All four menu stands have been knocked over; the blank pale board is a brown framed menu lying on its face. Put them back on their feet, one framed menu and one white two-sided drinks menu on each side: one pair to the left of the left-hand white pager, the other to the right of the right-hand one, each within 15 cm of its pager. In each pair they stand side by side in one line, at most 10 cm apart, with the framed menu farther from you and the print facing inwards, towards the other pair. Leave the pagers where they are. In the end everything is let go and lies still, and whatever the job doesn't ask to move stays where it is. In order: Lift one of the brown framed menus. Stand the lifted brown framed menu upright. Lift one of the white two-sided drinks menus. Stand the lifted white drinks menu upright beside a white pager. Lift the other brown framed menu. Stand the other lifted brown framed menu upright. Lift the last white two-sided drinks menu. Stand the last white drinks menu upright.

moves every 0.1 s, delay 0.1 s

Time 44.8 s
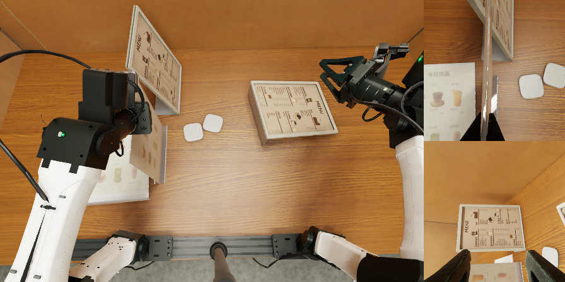C570 R561613334440533573544590496044 L451630314499580560600500502003

hold
L500500500500500500533
L500500500500500500533
L500501499499500500519
hold
hold
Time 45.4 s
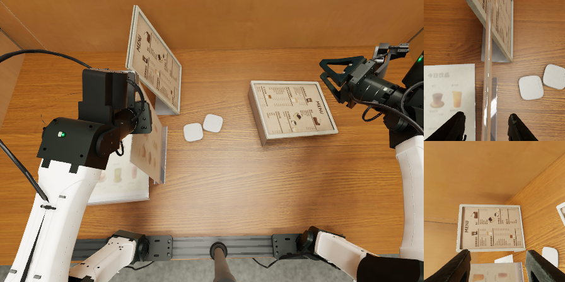C570 R561613334440533573544590496044 L452630315499580560600500502034

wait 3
L500497497
L500493495
L501481489
L502468484
L510453483508505498500
L516445484512510497500
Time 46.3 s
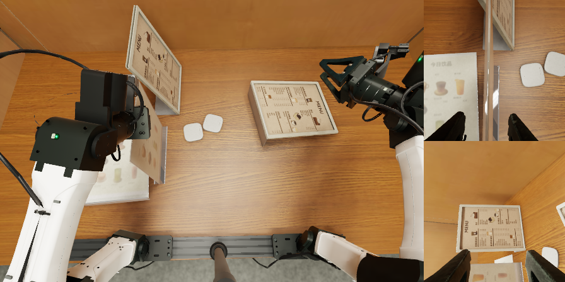C570 R561613334440533573544590496044 L452626309499583556600501500034

L529449494516520497500
L540457503519528498500
L554478515517535502500
L561494522514539507500
L567515523510540512500
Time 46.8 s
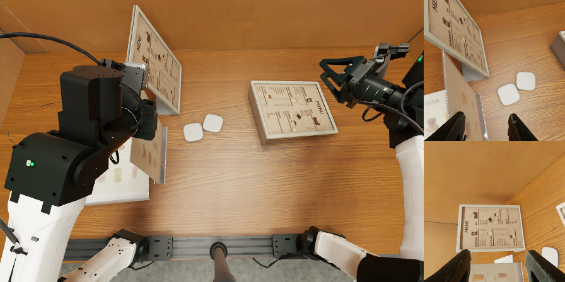C570 R561613334440533573544590496044 L467610312520566572595504470034

L570532525507540516500
L573542520507539518500
L573545516508538518500
L572548508509537518500
L571551504510536517500
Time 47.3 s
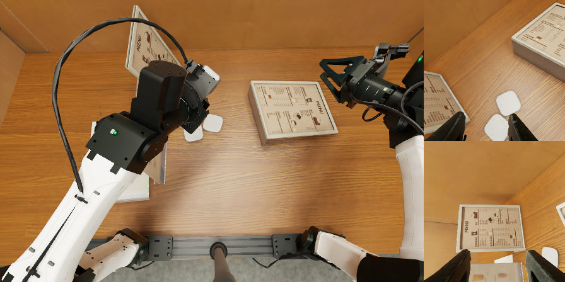C570 R561613334440533573544590496044 L496623321541563566568528432034

L569555496510535518500
L567557492511535518500
L565558487513534518500
L563559484514533517500
L560561480517531518500
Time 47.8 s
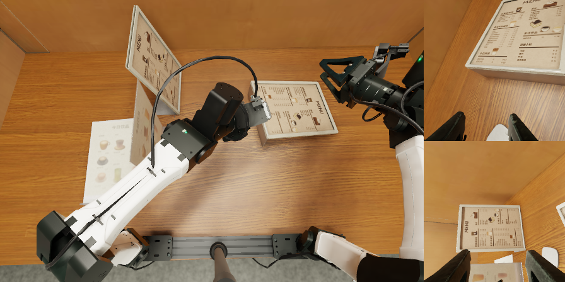C570 R561613334440533573544590496044 L524644319555562557527551418034

L557562478520529518500
L552563478524526520500
L547563479528522521500
L537557484532515521500
L529552488534509521500
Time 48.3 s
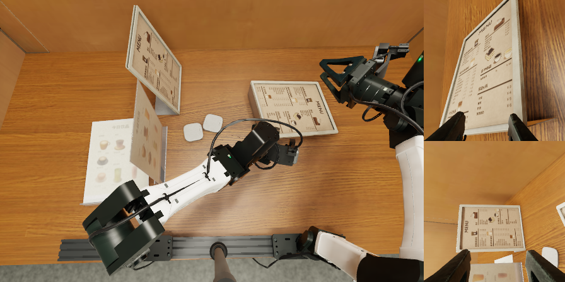C570 R561613334440533573544590496044 L549665310564553556490578438034

L516541496536499520500
L506532502537492518500
L495526504534485517500
L488524505530482516500
L484522507524481514500
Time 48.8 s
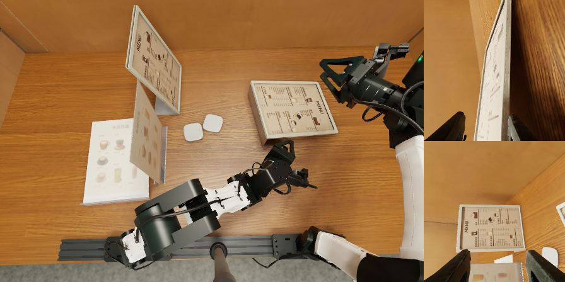C570 R561613334440533573544590496044 L557674308555528579480596480034

L482521508519482513500
L486518511513486511500
L492514513508490508500
L497506510504494505500
L502499507503497501500
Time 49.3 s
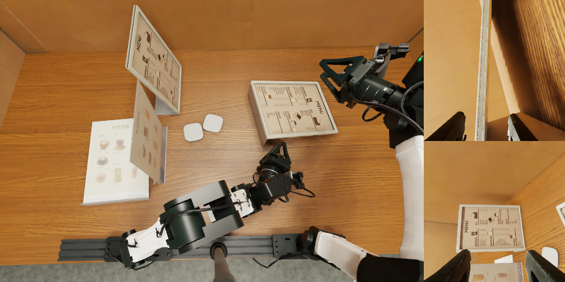C570 R561613334440533573544589496044 L553681310540519590470595493034

L504496504
L504498503
L504498503
L504498503
L503500502
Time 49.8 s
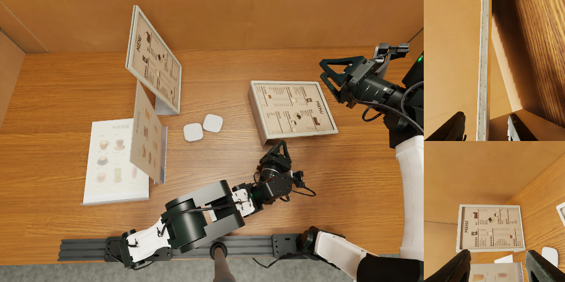C570 R561613334440533573544589496044 L553679311539518590471595494034

L502502501
L501502501
hold
hold
hold
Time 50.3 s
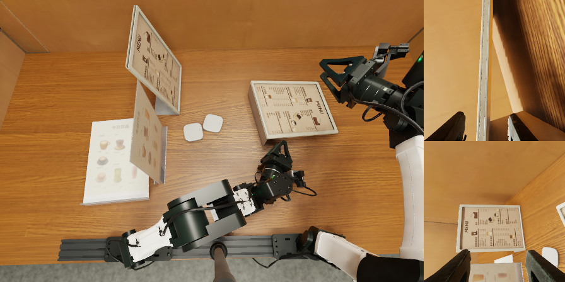C570 R561613334440533573544589496044 L554680311539517591471596494034

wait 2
L502500504
L503501509
L506502516
L506505523
L506506525
L507508524
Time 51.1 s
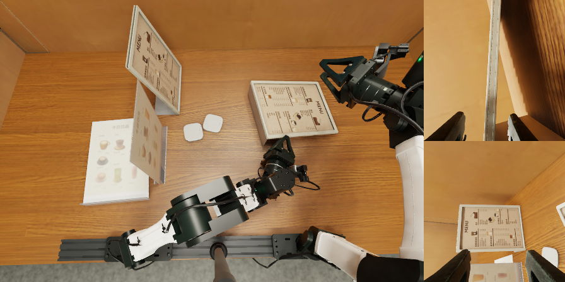C570 R561613334440533573544589496044 L556679317537515592473596495034

L508508519499502502500
L509507516499503502500
L506507511498503502500
L504506509498503502500
L502505506499502502500
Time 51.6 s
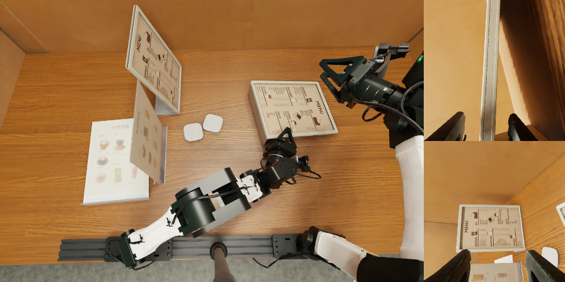C570 R561613334440533573544589496044 L559681323537516592473596495034

L502505504
L501506502499502502500
L501505502
L500505502
L501504502
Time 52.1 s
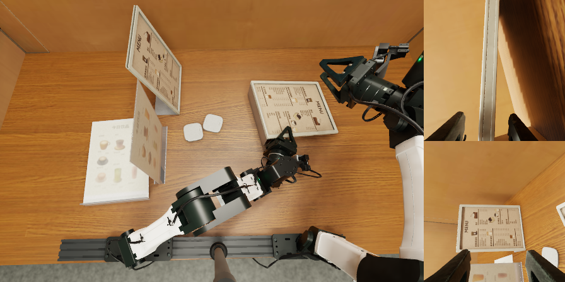C570 R561613334440533573544589496044 L559681323537516591472596495034

L500504502
L500503501
hold
hold
hold
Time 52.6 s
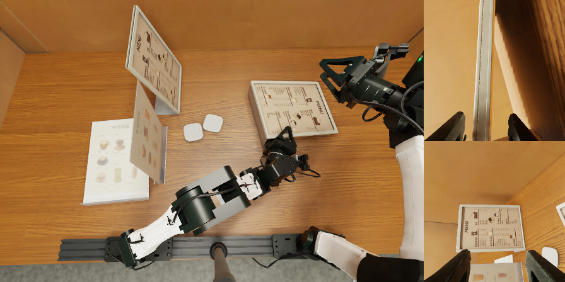C570 R561613334440533573544589496044 L559682324539517591471596495034

hold
L499501500500500500465
L499500500500500500465
L499501500499500500489
L498502500499500500492
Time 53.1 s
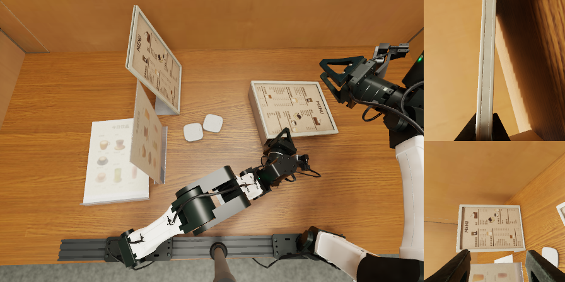C570 R561613334440533573544589496044 L560681324539516591471596495008

L498502500499500500492
L498502500499500500492
L499502500
L499502499
L499502499
L499502500
L498499500
L498496501
L499489503
L499481505
L499468508
L499454511
L496440516502499497492
